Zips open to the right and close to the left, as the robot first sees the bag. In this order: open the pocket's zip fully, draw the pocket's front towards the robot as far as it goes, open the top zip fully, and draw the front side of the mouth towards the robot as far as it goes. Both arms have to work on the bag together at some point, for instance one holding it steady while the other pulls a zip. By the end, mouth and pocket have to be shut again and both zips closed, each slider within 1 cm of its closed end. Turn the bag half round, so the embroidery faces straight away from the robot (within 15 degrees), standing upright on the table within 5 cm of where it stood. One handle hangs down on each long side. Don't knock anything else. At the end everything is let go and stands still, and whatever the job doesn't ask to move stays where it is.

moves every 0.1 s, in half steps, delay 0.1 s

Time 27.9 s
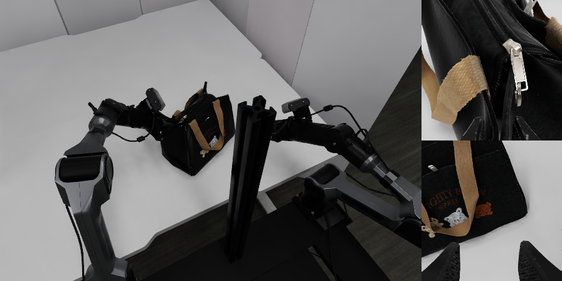C552 R541682402438552559578529556038 L467695415560569541547511412017

R433540538486510525500 L481492488503486499490
R434544532488510525500 L490490498503494499490
R438550520489508523500 L492490499
R441554513489508523500 L492490499
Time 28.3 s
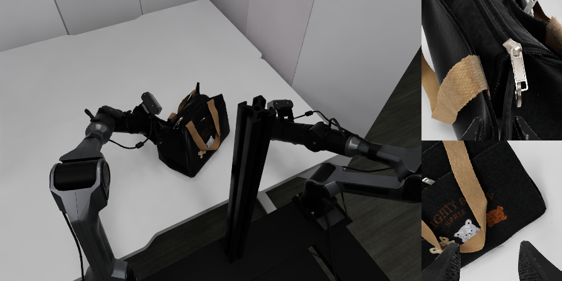C552 R530690408434550557575544549038 L465695412557569545553511416017

R447554509487510523500 L494490500
R465536507491510518500 L496490500
R474528500493506517500 L497492501
R481528493495504513500 L497492501
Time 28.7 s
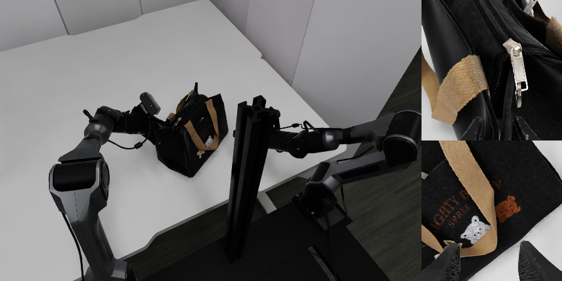C552 R522699409432548556572555541038 L463695412556569546554512417017

R483530489495502513500 L502492501
R485526490498500510500 L502494501
R488520491498502510500
R490516492499500508500
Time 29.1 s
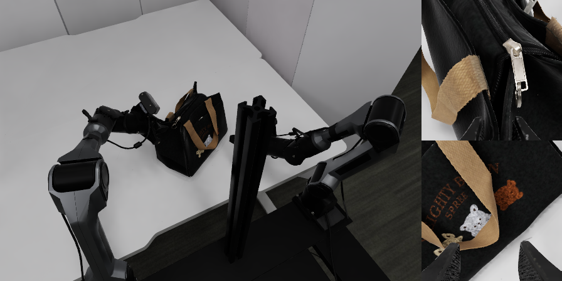C552 R520704407430545555570561538038 L463695412556568547554512417017

R491514494498500506500
R493514495498500506500
R492514493498500506500
R493514491
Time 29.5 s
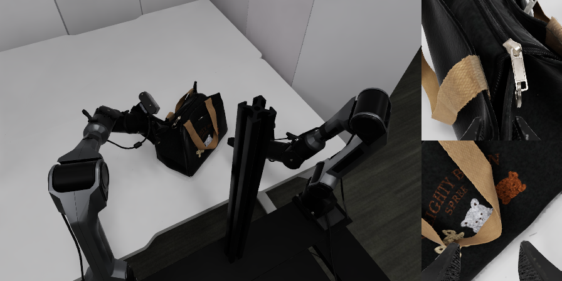C552 R518707406429544555568564536038 L463694412556568547554512417017

R496508494
R500504500
hold
R504504501
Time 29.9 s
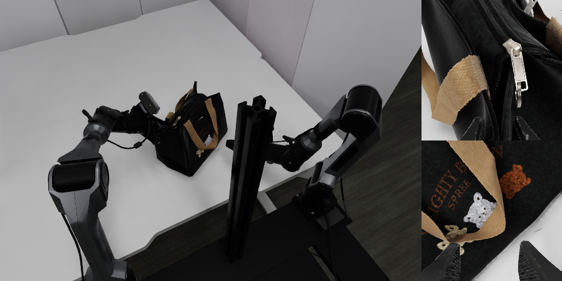C552 R517708405428543554566565537038 L463694412556568547554512417017

hold
hold
hold
hold
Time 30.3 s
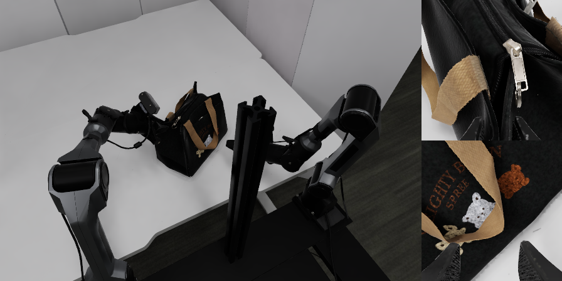C552 R517708405428543554567565537038 L463694412556568547554512417017

hold
hold
R480512518
R462526536498498499500
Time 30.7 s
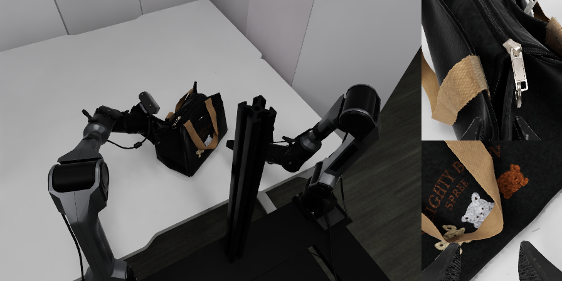C552 R517709406428544555567565536038 L463694412556568547554512417017

R456522541
R450514540
R453514537
R458512535
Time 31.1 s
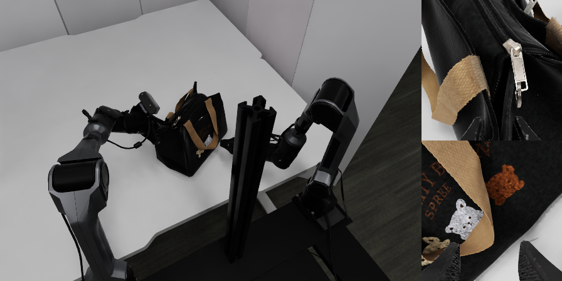C552 R512715411429546553568564535038 L463694412556568547554512417017

R462508530501498503500
R468504526
R471502523
R478502517
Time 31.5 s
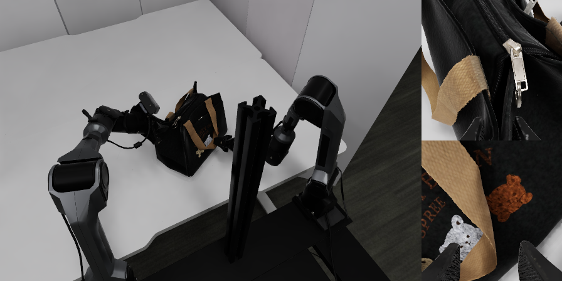C552 R507717415428545553567565536038 L463694412556568547554512417017

R481502514
R481502514
R481502514
R481502516
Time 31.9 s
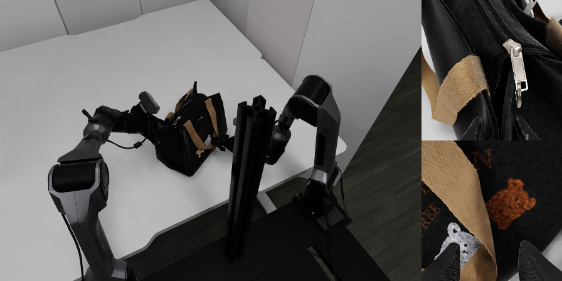C552 R505719417428546553568565536038 L463694412556568547554512417017

R481500516
R484496513
R488494508
R491494507501500503461
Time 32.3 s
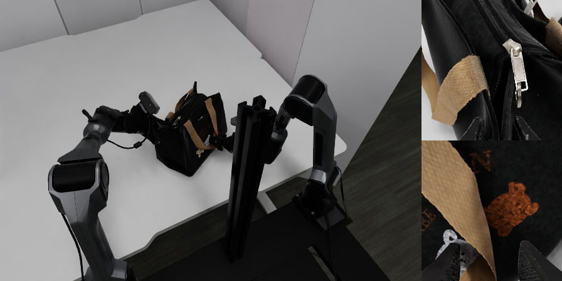C552 R503720418429546553568564536038 L463694412556568547554512417017

R493492508501500503461
R491492507501500503478
R493492506
R495494507
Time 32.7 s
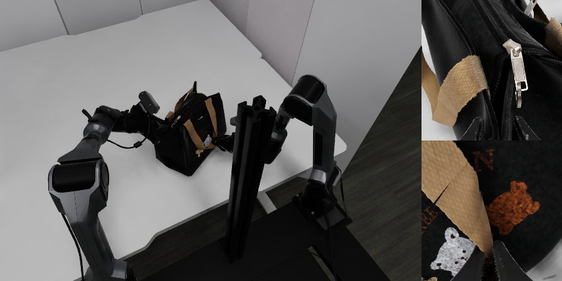C552 R503720418428546552567564536004 L463694413556568547554513417017

R496494505
R497496503 L501502496
L501502496
L501502496
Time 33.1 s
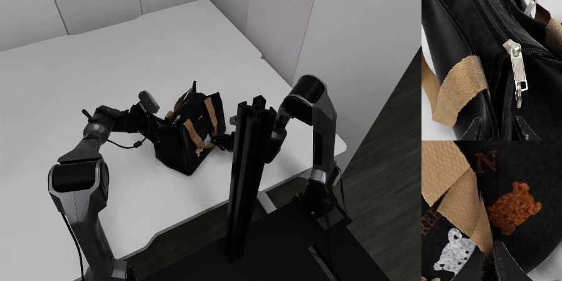C552 R502719419428545553567565536004 L463694413556568548555513417017

L501502496
L501502496
L501502496
L503502497
L503502497
L501502496
L501502496
L501502496
L501502496
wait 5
R523472486496500494496
R546444471494500489496
R561428462490498483496
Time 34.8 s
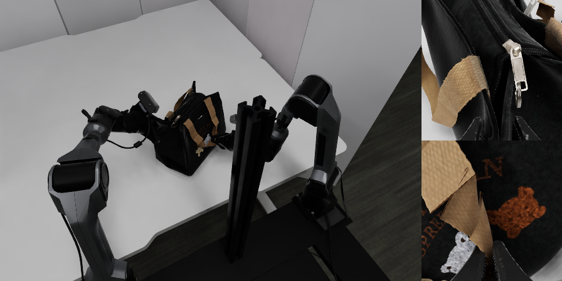C552 R503715418428545553567565536004 L463694413556568547556511418017

R569432457486496477496
R562432462483498474497 L499502504
R552426471483498474497 L497502503
R527416485484500474497 L497502503
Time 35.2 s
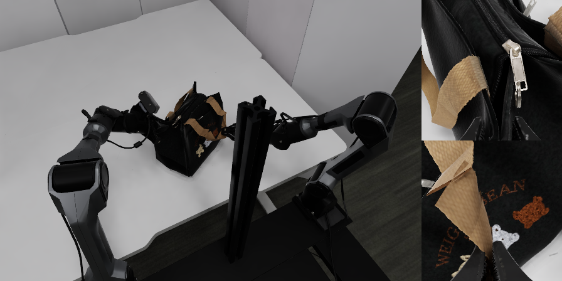C552 R511699412431553549571562534004 L463694412557568547555512417017

R513410494484502476497 L497504503
R496412511486506475497 L497502503
R483416521491504473497 L497502503
R464428531491502475497 L497502503
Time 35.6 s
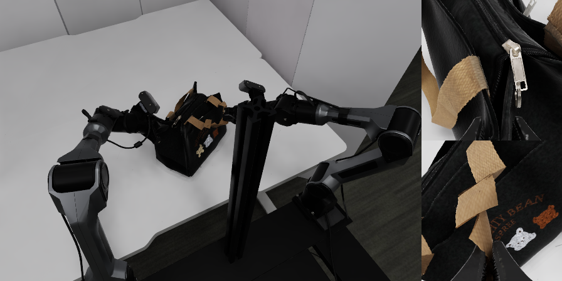C552 R511680412436563545577557529004 L464694412557568547554512417017

R450442538489502474497 L497502503
R444464544490502477497 L495502502
R441476545491502479497 L494502504
R450486540492500482497 L494502504
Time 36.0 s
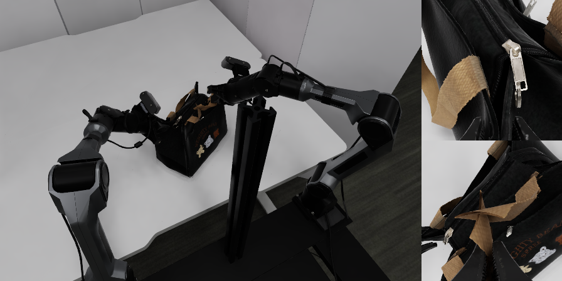C552 R501669418444571541583550526004 L464694412557568547553513416017

R446496543493500484497 L495502502
R439502545493500484497 L495502502
R444506544493500484497 L497500503
R442516543493500484497
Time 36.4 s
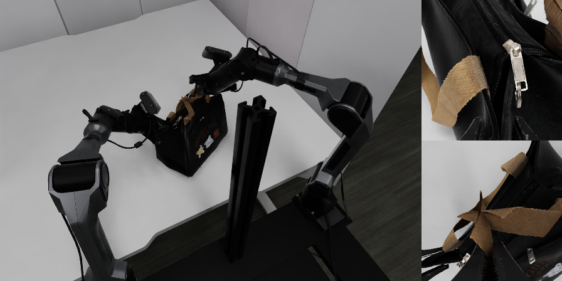C552 R491668425450578538587544523004 L464694412557568547553513416017

R439524545492500482497
R445528541493500484497
R451540536491500484497
R458546530493498486497
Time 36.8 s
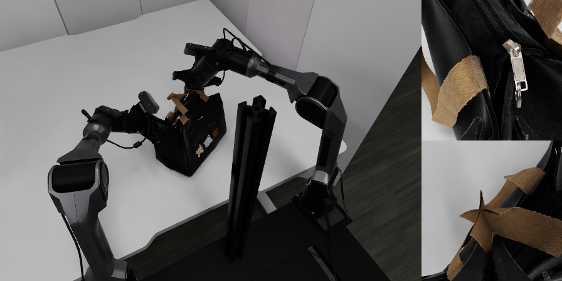C552 R481672431458584533591537521004 L463694412556568547555512417017

R464544526494498487497
R476546518496498490497 L504500500
R485542511497500492497 L505500498
R491538507497500492497 L505500498
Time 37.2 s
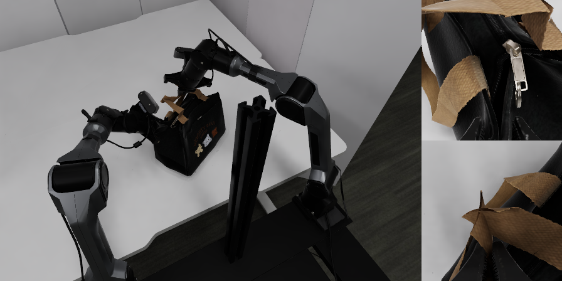C552 R476679435463588530593532520004 L463694413556568548555513418017

R493532506498498495497 L504500500
R496532505498498495497 L504500500
R499530504498498495497
R499532502498500495497
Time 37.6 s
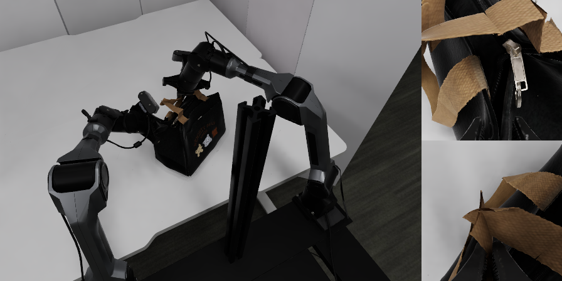C552 R475682435465589529593530519004 L463694413556568548555513418017

R499536502498500495497
R502538501499500493497
R502538501499498493497
R502534501499498493497
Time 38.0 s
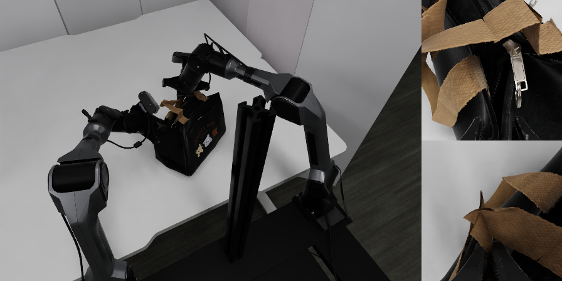C552 R475684435465589529593530519004 L463694413556568548555513417017

R504530501499498493497
R504526501499498493497
R504524501498498495497
R504524500
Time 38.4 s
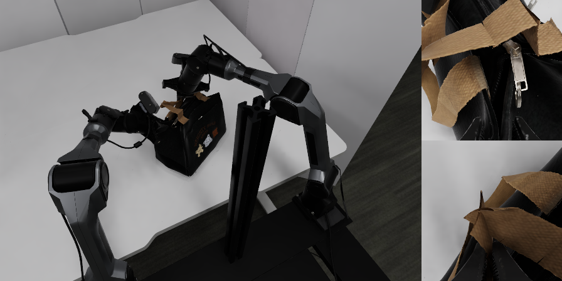C552 R475685435466590528594530519004 L463694413556568547555513417017

R503524499
R503520499
R503514499
R503508499
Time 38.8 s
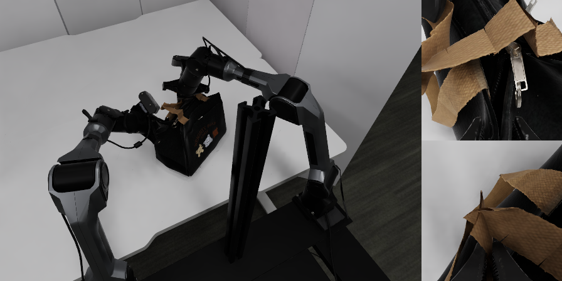C552 R475688435467590528594529519004 L463694413556568547555512417017

hold
hold
hold
hold
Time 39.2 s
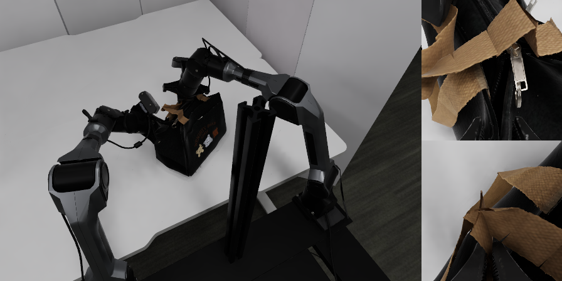C552 R475689435468591527594528519004 L463694413556568547555512417017

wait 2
R499498502500500500540
R499498502500500500540
R500498500500502500531
R507502503500502496512 L493498501
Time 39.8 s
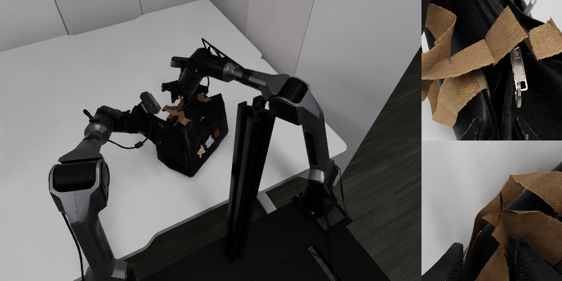C552 R474688435465590527593530520038 L464694412557568546554512416017

R513504505500504496500 L490496503
R513506505500504496500 L493498501
R510504506 L493498501
R510504506 L493498501
R520480497 L493498501
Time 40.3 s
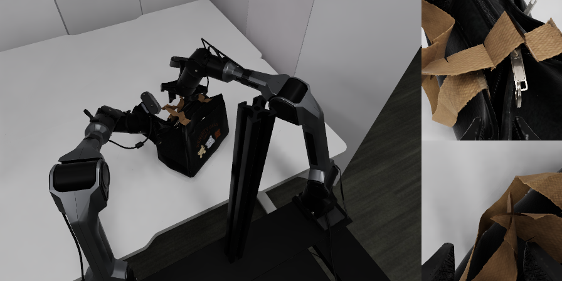C552 R473687434465590527593530520045 L465694412557568546553512416017

R530456488 L493498501
R535446484506492496500 L495498502
R529444481513482499500 L495498502
R511448477520468504500
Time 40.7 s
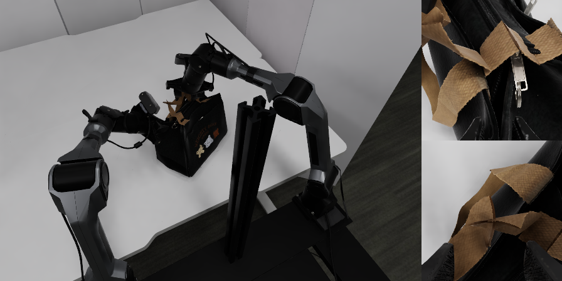C552 R480683434470591528595525520046 L463694412556568547554512417017

R503460471524458505500 L507498499
R497468471526454506500 L507498499
R495472470527452507500 L507498499
R498476467529454509500 L507498499
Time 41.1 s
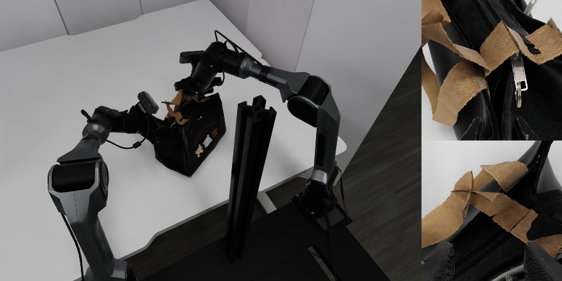C552 R485679431467589531590519539046 L462694413556568547555512417017

R499480465529452509500 L507500499
R503486460529452509500 L505500498
R506490459529452509500 L504500500
R509496456526456510478
